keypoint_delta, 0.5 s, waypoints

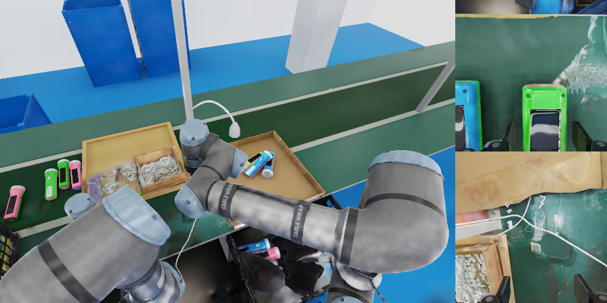R -110 714 554, -9 96 25, 27 26 -93, 66. L -441 936 394, -3 100 3, -92 -1 -39, 60. Camera 962, 1 72 70, 100 -1 0

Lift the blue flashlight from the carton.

R500500500501501496499499504 L500461500
